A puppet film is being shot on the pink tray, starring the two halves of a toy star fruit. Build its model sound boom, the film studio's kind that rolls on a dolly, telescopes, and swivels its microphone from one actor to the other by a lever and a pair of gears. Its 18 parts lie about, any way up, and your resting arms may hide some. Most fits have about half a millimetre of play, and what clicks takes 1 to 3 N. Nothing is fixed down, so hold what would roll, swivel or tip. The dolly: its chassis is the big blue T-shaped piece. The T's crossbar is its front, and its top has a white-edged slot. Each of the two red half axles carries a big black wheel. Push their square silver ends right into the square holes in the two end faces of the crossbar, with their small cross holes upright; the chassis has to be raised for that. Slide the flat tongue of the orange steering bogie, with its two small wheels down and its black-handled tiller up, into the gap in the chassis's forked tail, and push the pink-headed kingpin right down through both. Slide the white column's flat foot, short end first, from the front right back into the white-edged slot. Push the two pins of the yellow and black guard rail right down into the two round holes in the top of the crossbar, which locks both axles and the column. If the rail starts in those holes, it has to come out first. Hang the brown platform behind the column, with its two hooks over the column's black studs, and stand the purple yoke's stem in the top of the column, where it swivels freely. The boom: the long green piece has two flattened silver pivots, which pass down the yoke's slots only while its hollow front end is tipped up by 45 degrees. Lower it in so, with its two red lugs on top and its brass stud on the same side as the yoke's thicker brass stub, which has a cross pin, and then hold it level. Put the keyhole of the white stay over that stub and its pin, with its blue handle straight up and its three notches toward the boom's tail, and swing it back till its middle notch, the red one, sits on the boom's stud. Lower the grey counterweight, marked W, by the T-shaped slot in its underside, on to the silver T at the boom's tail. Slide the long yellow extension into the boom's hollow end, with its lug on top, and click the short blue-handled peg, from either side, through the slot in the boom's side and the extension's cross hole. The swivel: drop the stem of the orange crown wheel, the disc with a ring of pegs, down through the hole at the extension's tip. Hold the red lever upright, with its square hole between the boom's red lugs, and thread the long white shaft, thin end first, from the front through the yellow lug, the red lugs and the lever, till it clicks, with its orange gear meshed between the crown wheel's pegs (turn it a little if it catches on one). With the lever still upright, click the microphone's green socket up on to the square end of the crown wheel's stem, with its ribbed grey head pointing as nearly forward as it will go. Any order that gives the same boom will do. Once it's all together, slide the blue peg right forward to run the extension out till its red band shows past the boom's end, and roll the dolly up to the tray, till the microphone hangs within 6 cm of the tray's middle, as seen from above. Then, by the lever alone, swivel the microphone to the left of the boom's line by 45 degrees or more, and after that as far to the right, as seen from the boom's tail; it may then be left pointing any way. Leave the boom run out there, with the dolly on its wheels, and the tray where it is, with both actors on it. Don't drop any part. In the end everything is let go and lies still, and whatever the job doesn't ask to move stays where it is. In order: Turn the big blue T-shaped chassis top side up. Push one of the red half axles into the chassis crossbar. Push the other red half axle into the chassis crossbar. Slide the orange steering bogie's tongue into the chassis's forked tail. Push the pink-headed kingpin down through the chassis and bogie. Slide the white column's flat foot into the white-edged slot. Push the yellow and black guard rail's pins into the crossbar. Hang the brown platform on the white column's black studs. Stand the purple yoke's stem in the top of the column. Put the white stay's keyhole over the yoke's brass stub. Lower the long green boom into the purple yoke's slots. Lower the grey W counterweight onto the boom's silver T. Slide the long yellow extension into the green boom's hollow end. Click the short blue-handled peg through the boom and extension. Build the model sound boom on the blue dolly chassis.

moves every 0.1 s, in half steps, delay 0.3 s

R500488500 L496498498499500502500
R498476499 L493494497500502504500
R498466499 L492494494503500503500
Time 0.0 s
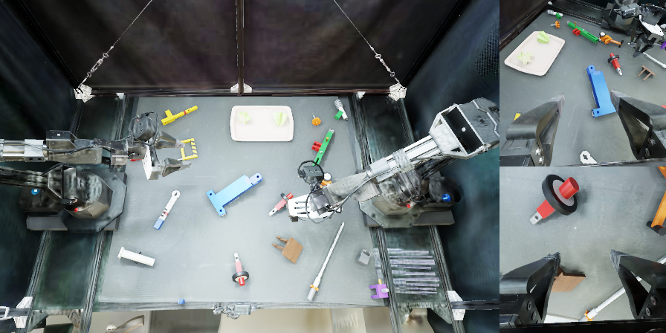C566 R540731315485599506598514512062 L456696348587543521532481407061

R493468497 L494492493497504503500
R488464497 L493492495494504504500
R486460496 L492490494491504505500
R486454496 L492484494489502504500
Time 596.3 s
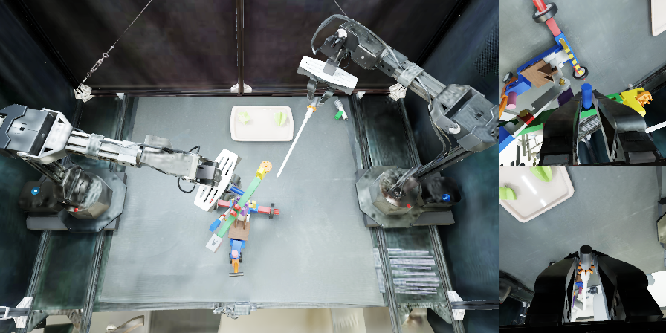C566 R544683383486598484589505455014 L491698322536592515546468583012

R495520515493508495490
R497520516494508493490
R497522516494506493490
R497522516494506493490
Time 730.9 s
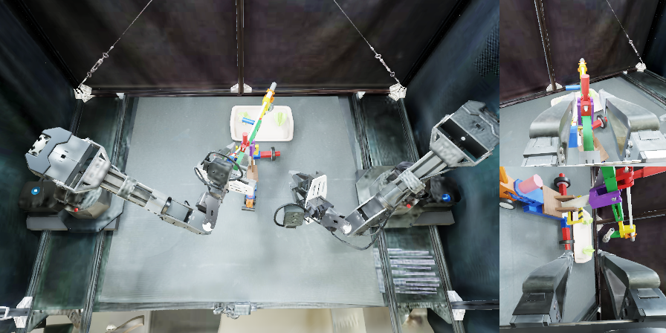C566 R527702336446542573501414550029 L493680348537505593593496463031

R510522533513498499500
R508524532513498499500
R507520529512498498500
R507520525510498498500
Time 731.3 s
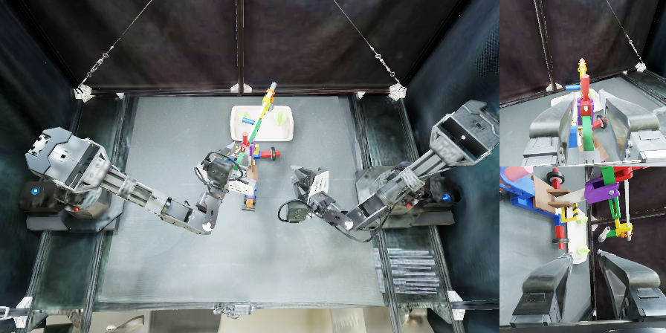C566 R529703341444537574502411545029 L493680348537505593593496463031

R505520524510500498500
R507522525508500497500
R506520522507500499500
R507518520507500499500
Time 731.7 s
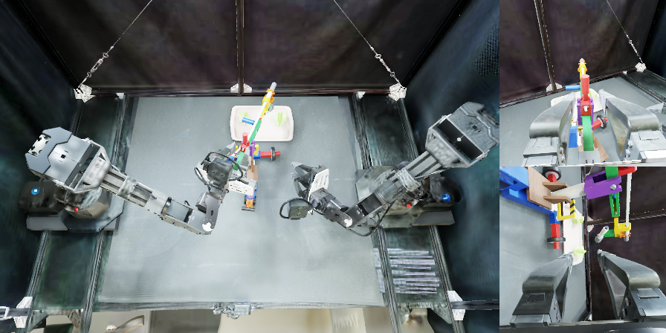C566 R529705345442533575501409541029 L493680348537505593593496463031

R507518518507500499500
R505516518506500496500
R505516518505502498500
R506516516505502498500
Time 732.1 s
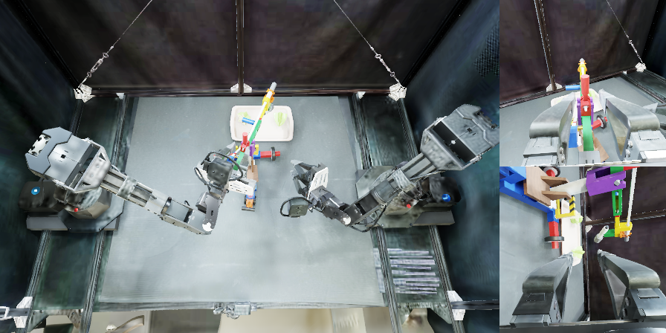C566 R530708348441530575501407537029 L493680348537505593593496463031

R507516514505502498500
R509514515505502498500
R508512517505502498500
R507512518505502498500
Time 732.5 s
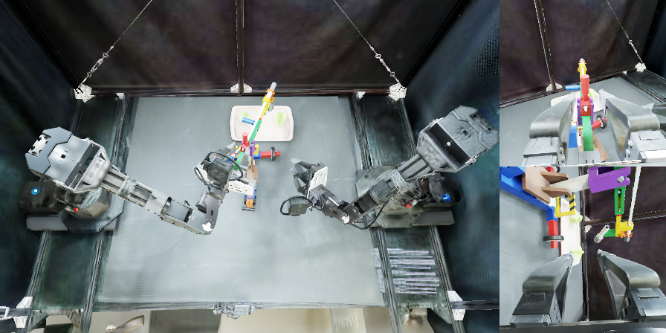C566 R530709350441528576500406535029 L493680348537505593593496463031

R507512518505502498500
R508514517505502498500
R509514515
R508514517505502498500
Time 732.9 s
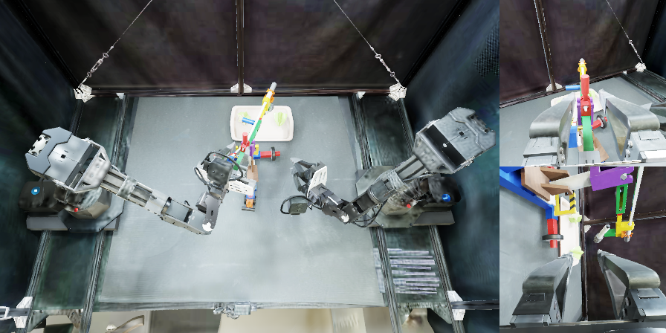C566 R530710351440527576500406534029 L493680348537505593593496463031

R508514517507502499500
R507510514
R507508509
R509506508
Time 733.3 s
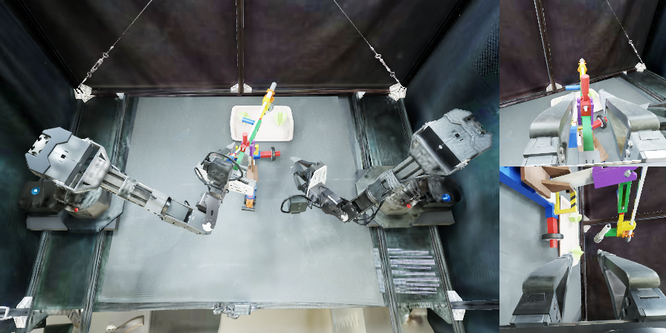C566 R530712353440526576500405532029 L493680348537505593593496463031

R508506508
R506504507
R505504504
hold
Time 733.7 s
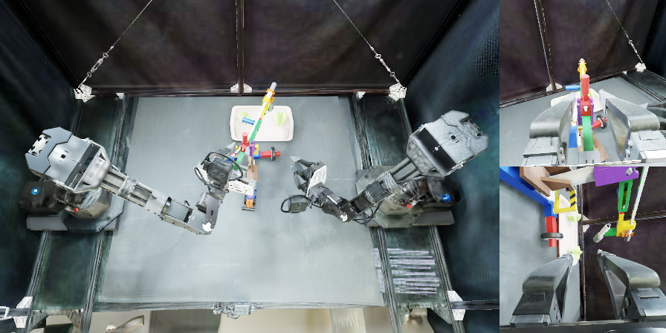C566 R530712353440524576500405530029 L493680348537505593593496463031

hold
hold
hold
hold
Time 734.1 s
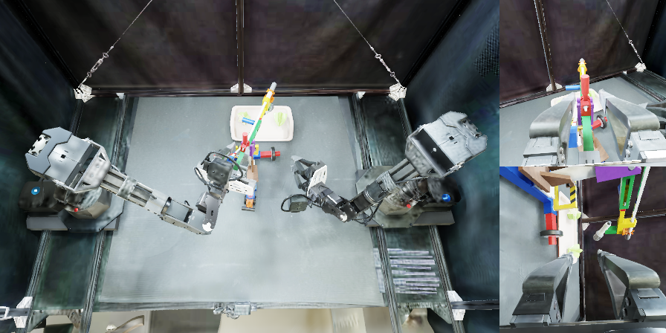C566 R531713354441524577500405530029 L493680348537505593593496463031

L505500513
L509500525
L509500525500502500500
L507500525
L508500521
L507504520
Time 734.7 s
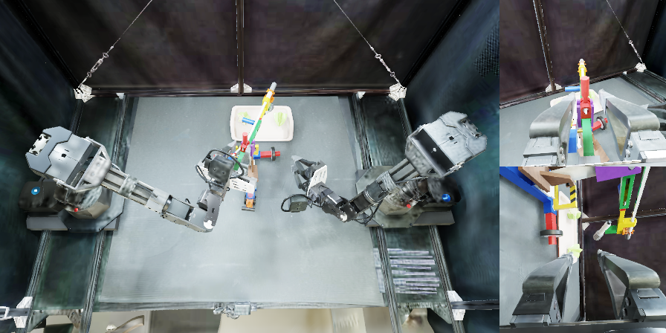C566 R531713354441524577500405530029 L494680350537505593593496463031

L504502515
L504502515
L505504513
L506504516
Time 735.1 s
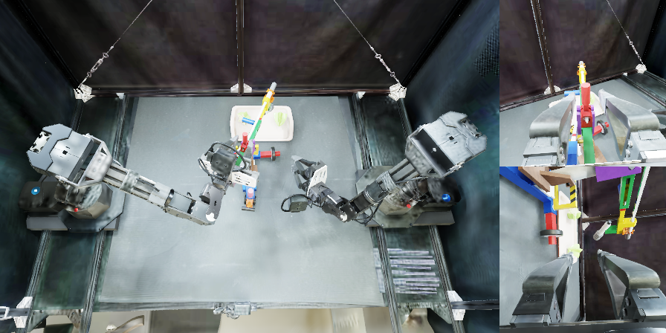C566 R531713354441524577500405530029 L496680353538505593593496463031

L505506518
L504504511
L504504506
L502504501
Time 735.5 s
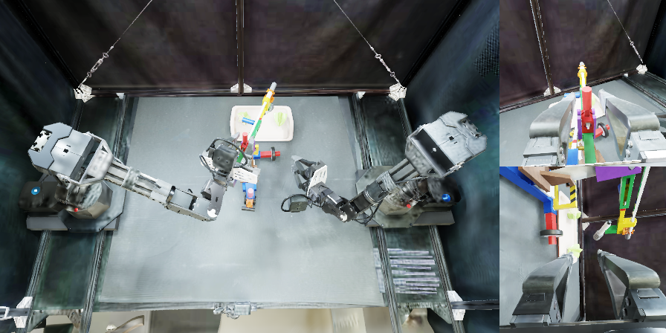C566 R531713354441524577500405530029 L496680356538505592593496462031

L503504499
L503504499
L502504501
L503504499
L501504503
L502504501
L501504503
L500504500
L501504498
L501504498
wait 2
L500500500498500499470
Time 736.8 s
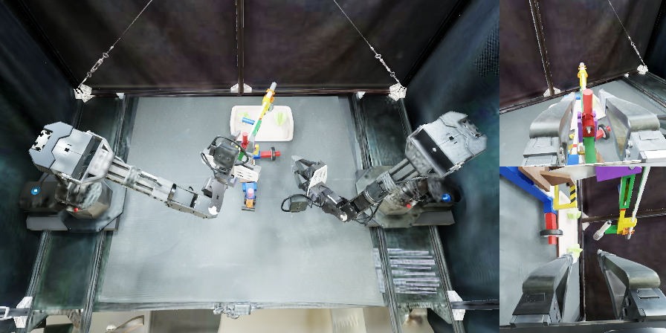C566 R531713354441524577500405530029 L497680357538505592593496462031

L500500500500500500470
L500500500497500501483
L500500500500500500490
L500500500498500499490
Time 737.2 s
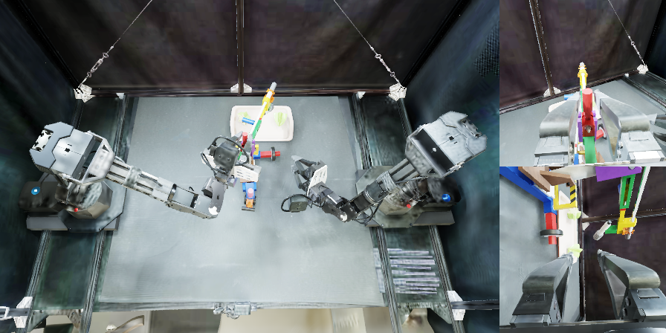C566 R531713354441524577500405530029 L497680357538505592593496462018

L500498500500500500490
hold
hold
hold
